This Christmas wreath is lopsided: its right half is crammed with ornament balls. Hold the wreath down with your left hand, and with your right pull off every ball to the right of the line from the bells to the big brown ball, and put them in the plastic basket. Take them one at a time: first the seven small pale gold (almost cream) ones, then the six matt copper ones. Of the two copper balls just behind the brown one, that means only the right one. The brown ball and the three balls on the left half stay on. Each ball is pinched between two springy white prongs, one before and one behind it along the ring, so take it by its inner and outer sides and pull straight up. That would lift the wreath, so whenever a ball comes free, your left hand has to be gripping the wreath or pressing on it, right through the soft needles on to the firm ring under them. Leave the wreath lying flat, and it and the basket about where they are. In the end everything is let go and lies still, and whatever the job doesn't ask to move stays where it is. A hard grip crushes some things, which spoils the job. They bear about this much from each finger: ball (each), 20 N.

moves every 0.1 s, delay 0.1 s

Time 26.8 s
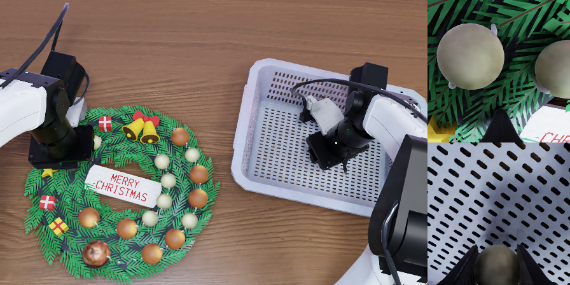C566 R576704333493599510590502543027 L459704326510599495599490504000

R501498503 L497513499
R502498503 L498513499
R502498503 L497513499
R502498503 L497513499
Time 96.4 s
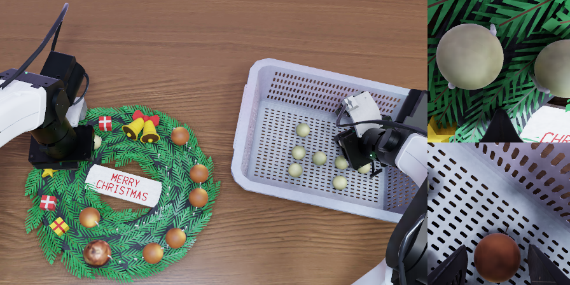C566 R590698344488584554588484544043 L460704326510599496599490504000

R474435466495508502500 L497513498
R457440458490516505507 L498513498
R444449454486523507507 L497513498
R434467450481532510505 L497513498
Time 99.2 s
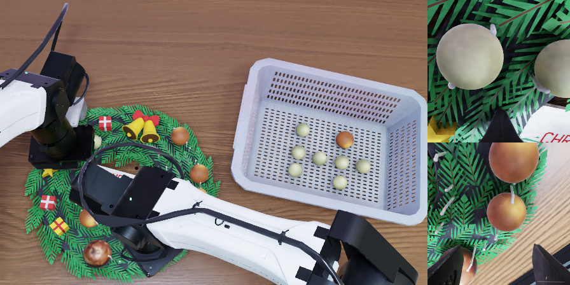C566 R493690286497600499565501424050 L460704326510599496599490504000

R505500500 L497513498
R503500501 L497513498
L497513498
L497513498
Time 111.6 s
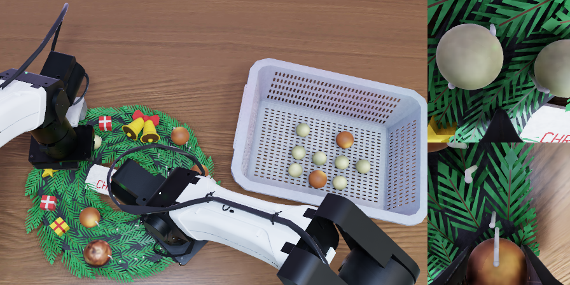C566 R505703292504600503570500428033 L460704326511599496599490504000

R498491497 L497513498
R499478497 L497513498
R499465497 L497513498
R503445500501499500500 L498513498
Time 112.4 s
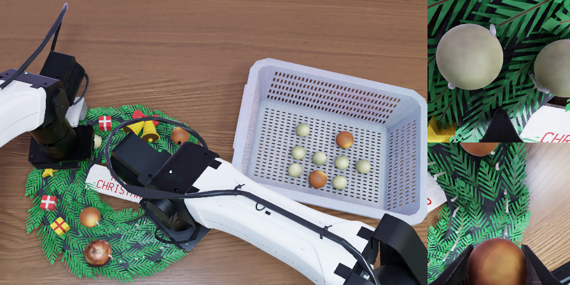C566 R506683296501600506573504432033 L460704326511599496599489504000

R561447536517464498500 L497513498
R565465542520457499500 L497513498
R564477547523451499500 L497513498
R560493549524447499500 L497513498
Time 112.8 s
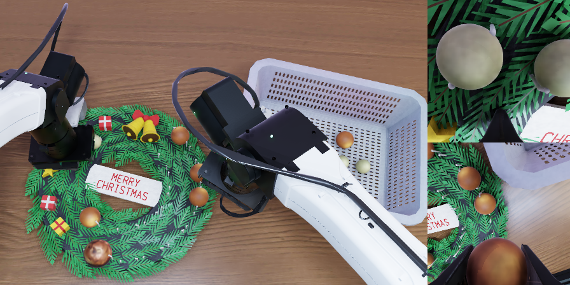C566 R528668308496598520587513453033 L460704326511599496599489504000

R552500555526443501500 L497513498
R541512560528443503500 L496513498
R534520564530444504500 L496513498
R519536561528450504500 L497513498
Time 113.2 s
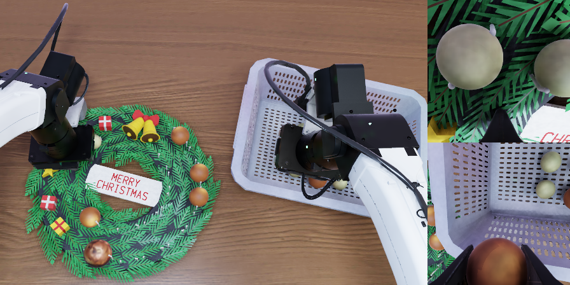C566 R552673321485594530598518492033 L460704326511599496599489504000

R509545557526456504500 L497513498
R497543548524467504500 L497512498
R491538542522476503500 L497513498
R488528535520485503500 L497513498
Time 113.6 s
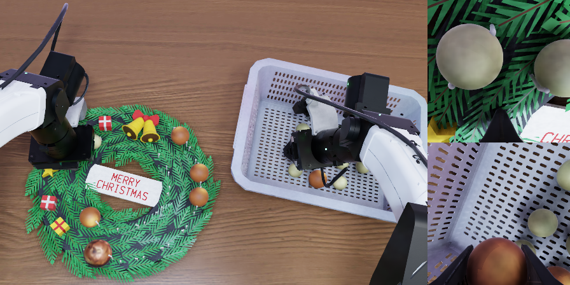C566 R558693332470590530593522528033 L460704326511599496599489504000

R489521531517491502500 L497513498
R490510528515495502500 L497513498
R491503524513496502500 L497513498
R492496520511497503500 L497513498
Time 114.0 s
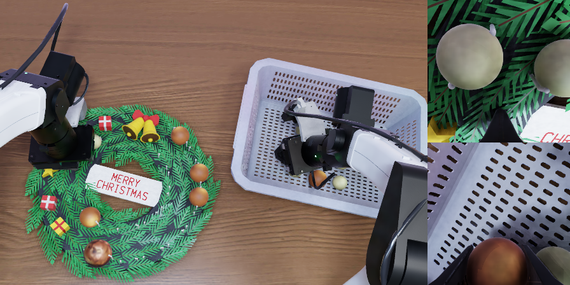C566 R558704337467588535591519536033 L460704326511599496599489504000

R491494516509497503500 L497513498
R490493512508497504500 L497513498
R490493510507497504500 L497513498
R490493509506497504500 L497513498
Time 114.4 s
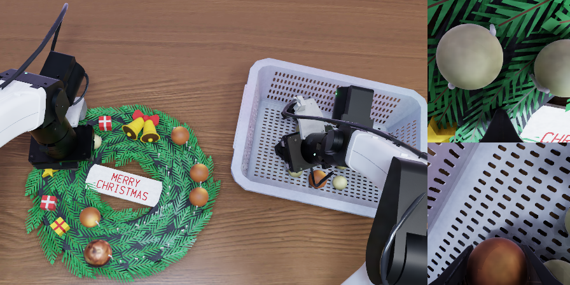C566 R558704338468587538591518537033 L460704326511599496599489504000

R490493508506497504500 L497513498
R491494507505498503500 L497513498
R493496505504498502500 L497513498
R495496503 L496513498
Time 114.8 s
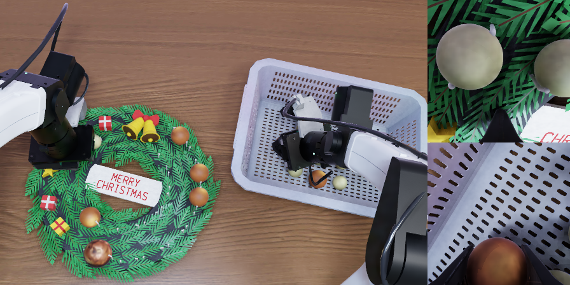C566 R557703340465585540590519539033 L460704326511599496599489504000

R499497502 L497513498
R500498501 L497513498
L497513498
L497513498
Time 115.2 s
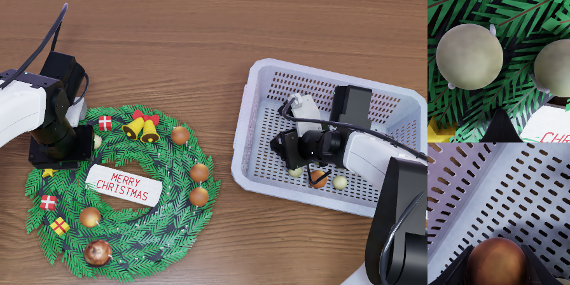C566 R556703340463583541589519541033 L460704326511599496599489504000

L497513498
R501498500500501500514 L497513498
R501497500500501500509 L497513498
R501493500500501500505 L497513498
R501488500 L496513498
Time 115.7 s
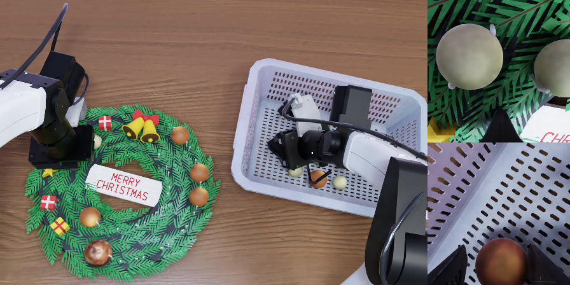C566 R556703340463583541589519541043 L460704326511599496599489504000

R501471500 L497513498
R501456501 L497513498
R498434501501504498500 L497513498
R495422498500507496500 L497513498
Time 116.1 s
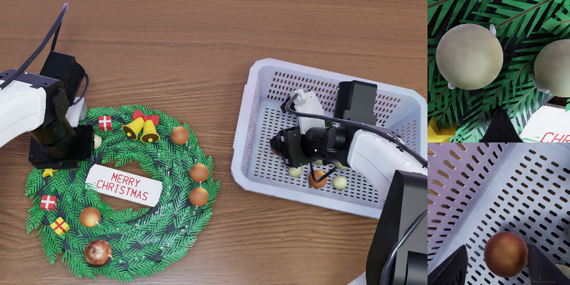C566 R555695340463583541589519540043 L460704326511599496599489504000

R482423483498514494507 L497513498
R473432470495521492507 L497513498
R462453455492529490505 L497513498
R459468450492535488500 L497513498
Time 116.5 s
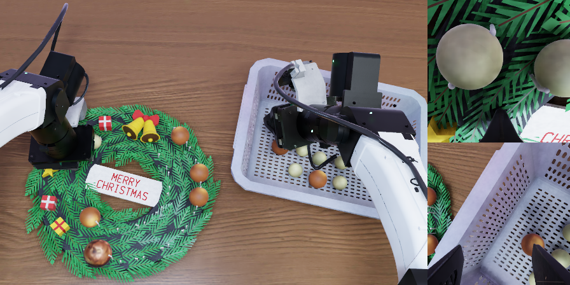C566 R545670337470583548593513535049 L460704326511599496599489504000

R461485448493540486500 L496513498
R465494451496544484500 L496513498
R474512459499545484500 L497513498
R480526467502544485500 L497513498
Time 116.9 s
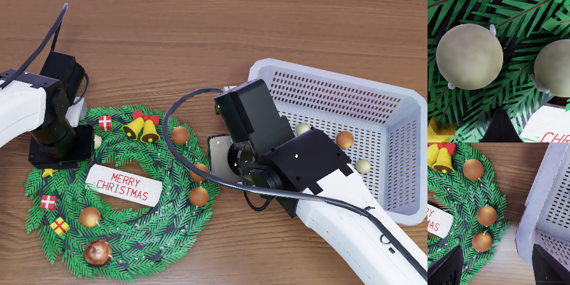C566 R522666317489589544599504515049 L460704326511599496599489504000

R492544478504538487500 L497513498
R497551486507531490500 L497513498
R503548495508522493500 L497513498
R501542501509515496500 L497513498
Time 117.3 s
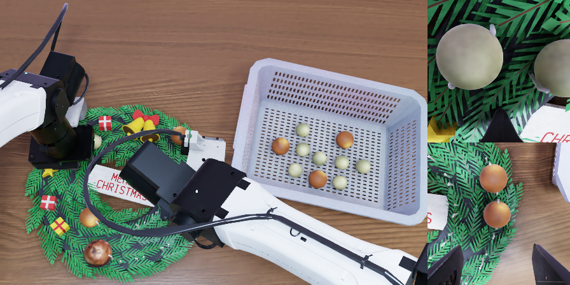C566 R514682305513591540599491488049 L460704326511599496599489504000

R500526507509510498500 L497513498
R500516509509507499500 L497513498
R501506510508505498500 L497513498
R504502510507503496500 L497513498
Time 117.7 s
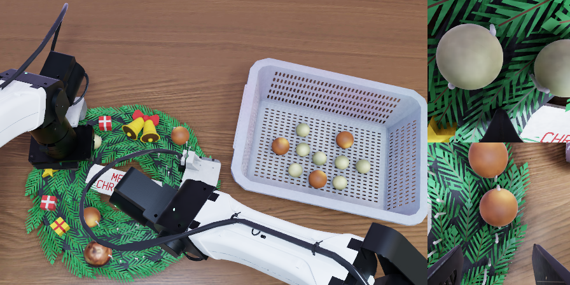C566 R512692304516590541597493479049 L460704326511599496599489504000

R507500508505502495500 L497513498
R509499507505502494500 L496513498
R510499506504502494500 L497513498
R510499506504502494500 L497513498
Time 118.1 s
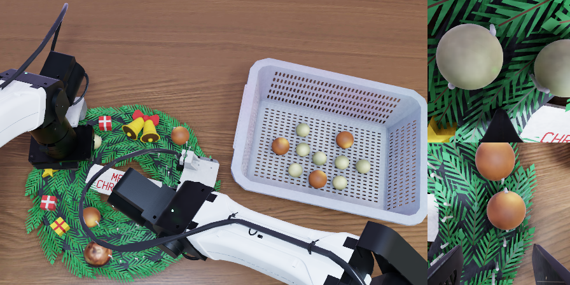C566 R512692305515589543597494478049 L460704326511599496599489504000

R509499505503501494500 L497513498
R507499503502501495500 L497513498
R505499502502501497500 L497513498
R503499501 L497513498
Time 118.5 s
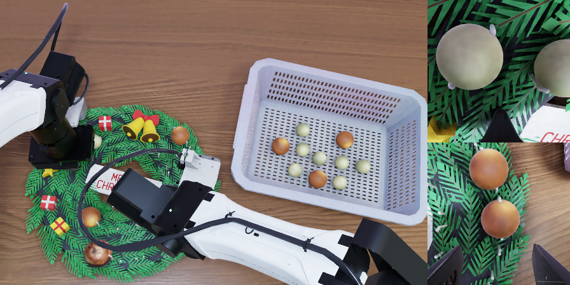C566 R513692306519587545597491477050 L460704326511599496599489504000

L497513498
L497513498
L496513498
L496513498
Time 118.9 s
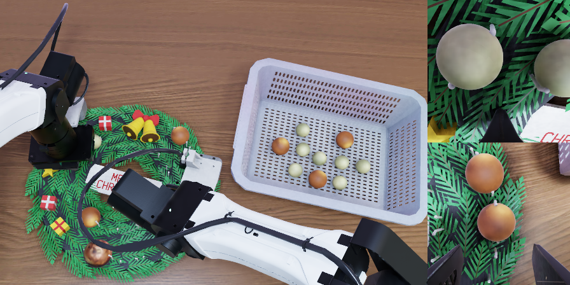C566 R514692306520586546597490476050 L460704326511599496599489504000

L497513498
R500505503 L497513498
R501510506 L497513498
R502519511 L497513498
R504526515 L497513498
R504525516 L497513498
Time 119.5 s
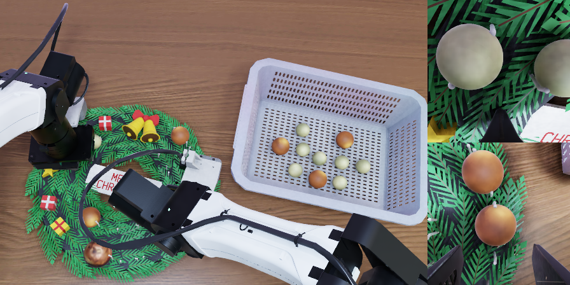C566 R515696308522586545596488475050 L460704326511599496599489504000

R501521516 L497513498
R496513512501498503495 L497513498
R496508509501498503495 L497513498
R496505505500498503494 L497513498
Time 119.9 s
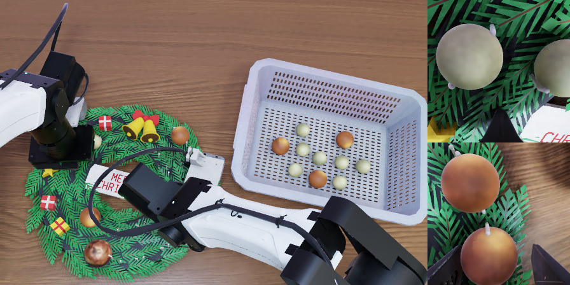C566 R517701311523586545596488475047 L460704326511599496599489504000

R497503503500498502494 L497513498
R498503502499498502494 L497513498
R499503501499499502494 L497513498
R499503501499499501494 L496513498
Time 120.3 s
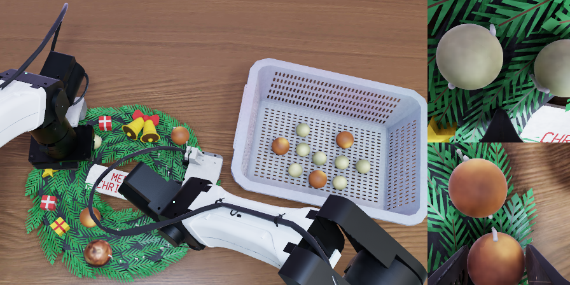C566 R516702312521586546596489476039 L460704326511599496599489504000

R499502500499499501494 L497513498
R499502500499499501494 L497513498
R499502499499500501494 L497513498
R500502499499500501495 L496513498
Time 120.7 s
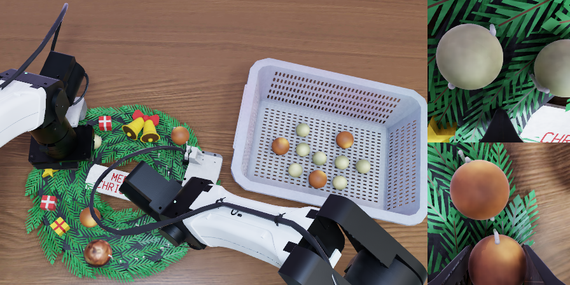C566 R516702312521586547597490477035 L460704326511599496599489504000

R500501499499500501495 L497513498
R500496499499500501507 L497513498
R500492499 L497513498
R498477499 L497513498
R496463499 L497512498
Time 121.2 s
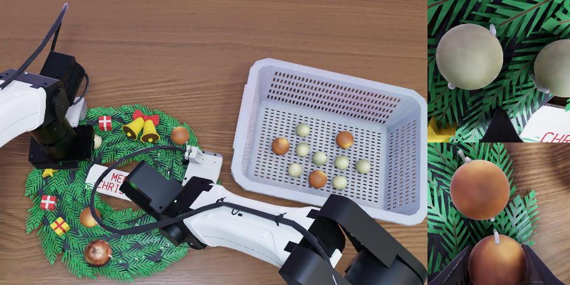C566 R516702312520586546597490477035 L460704326511599496599489504000

R492441498499500501500 L497513498
R489421498 L497513498
R504408500499500502500 L496513498
R523409497495501501500 L496513498
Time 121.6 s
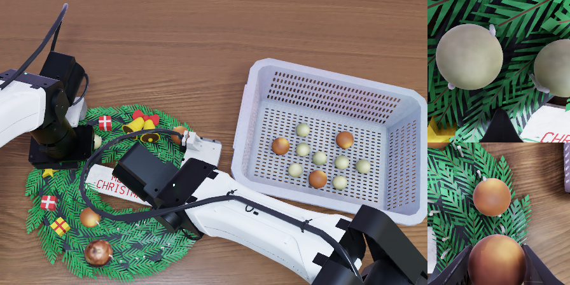C566 R513687313518588544597492477034 L460704326511599496599489504000

R555426493489500498500 L496513498
R575440493486500497500 L497513498
R587462491483498498500 L497513498
R586474491482495500500 L497513498
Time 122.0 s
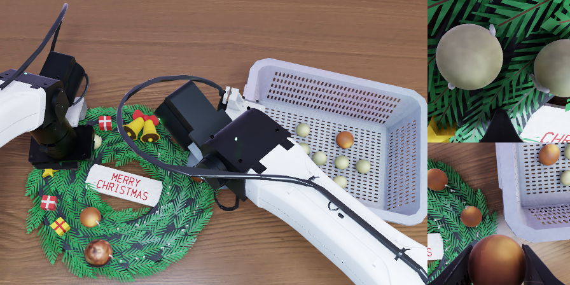C566 R529665317518591537596493472034 L460704326511599496599489504000

R582486492482492503500 L497513498
R578491495483490505500 L496513498
R574499498484489506500 L496512498
R571505502485488506500 L496513498
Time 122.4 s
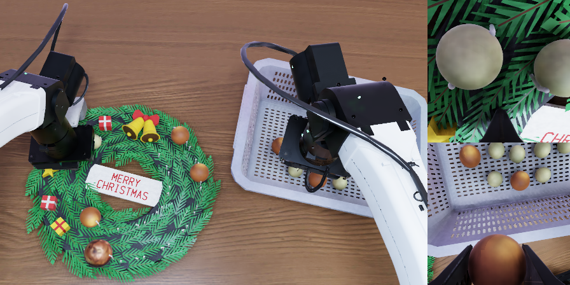C566 R564663316517597515594489468034 L460704326511599496599489504000

R566522504486487506500 L497513498
R563534506488488505500 L497513498
R552547507492489504500 L497513498
R543556510495490503500 L497513498
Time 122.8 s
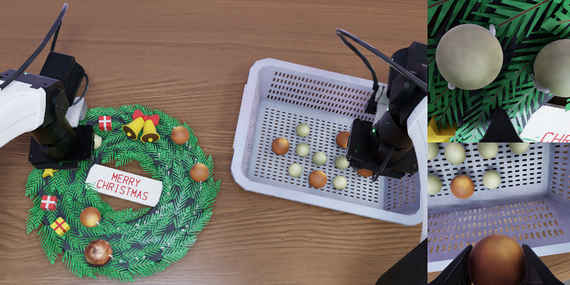C566 R585672316511599500595489472034 L460704326511599496599489504000

R528560509498491502500 L497513498
R518559510500493501500 L496513498
R510547512503495499500 L496513498
R506538514505497498500 L496513498
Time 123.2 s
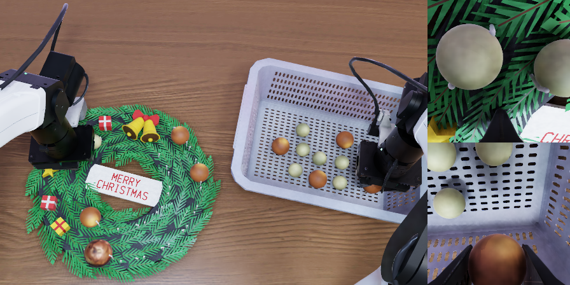C566 R595695315507599492597491479034 L460704326511599496599489504000

R505525514506498498500 L497513498
R504516512505499498500 L497513498
R503507510504500499500 L497513498
R501502507 L497513498
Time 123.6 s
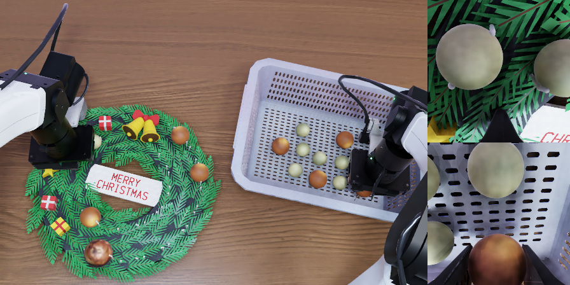C566 R596702317509599495598490480034 L460704326511599496599489504000

R500500504 L497513498
R498500502 L496513498
R498500501 L496512498
R497500500 L496513498
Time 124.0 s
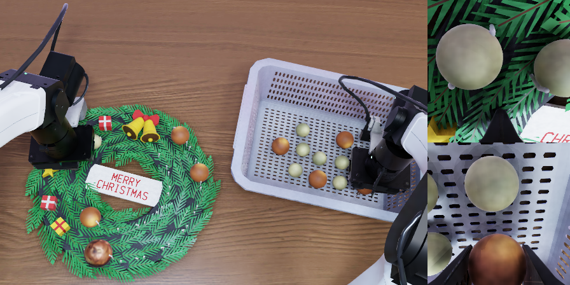C566 R597703318510599497597490480034 L460704326511599496599489504000

R497500500 L497513498
R498500500 L497513498
L497513498
L497513498
L496513498
L496512498
L496513498
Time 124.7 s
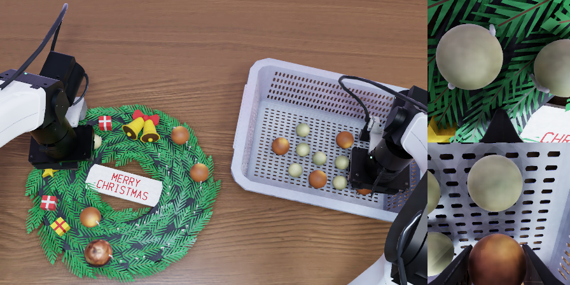C566 R596703318509600497597491480034 L460704326511599496599489504000

L497513498
L497513498
L497513498
R501498501500500500514 L497513498
R500498501500500500508 L496513498
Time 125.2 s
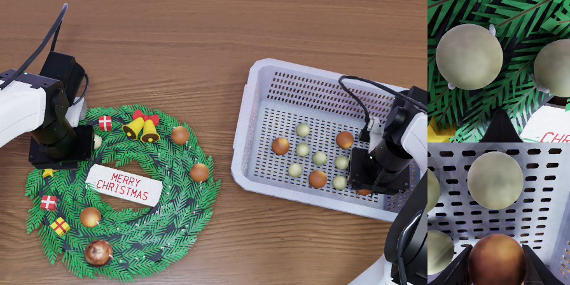C566 R596703318509600496597491480036 L460704326511599496599489504000

R500493502 L496513498
R499487503 L497513498
R496471503 L497513498
R492456503 L497513498
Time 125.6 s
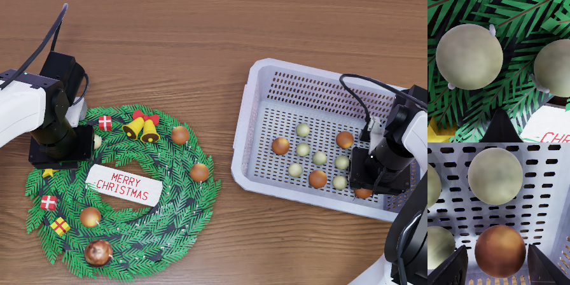C566 R596702317508600495597491479043 L460704326511599496599489504000

R479436504502499498500 L496513498
R468422505503498497500 L497513498
R451422502501496496508 L497512498
R440430497499496495508 L497513498
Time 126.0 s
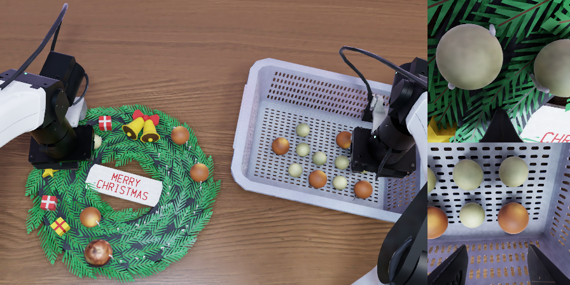C566 R587681323510600500598490483045 L460704326511599496599489504000

R430447491496497494505 L496513498
R426458489495497492500 L496513498
R425469490496498490500 L497513498
R426476494498499489500 L497513498
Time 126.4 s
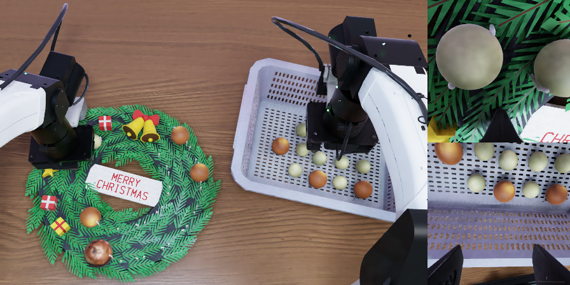C566 R560667323515599499599485495050 L460704326511599496599489504000

R427489497498500489500 L497513498
R428499499498501488500 L496513498
R432514500499502489500 L496513498
R434524501501502490500 L496513498
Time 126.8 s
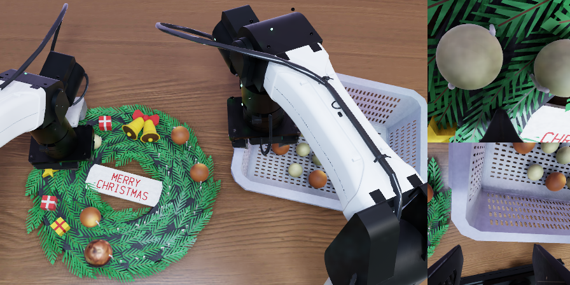C566 R535666323522598498598478502050 L460704326511599496599489504000

R448538502502503491500 L497513498
R457548505503503493500 L497513498
R472548508504503495500 L497513498
R482546509505503497500 L497513498
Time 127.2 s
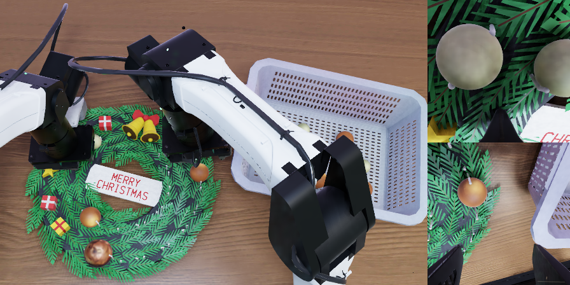C566 R516679321529596495596471504050 L460704326511599496599489504000

R492535507505502498500 L496513498
R496525506505501498500 L496513498
R497513506505500499500 L496513498
R499507504504499498500 L497513498
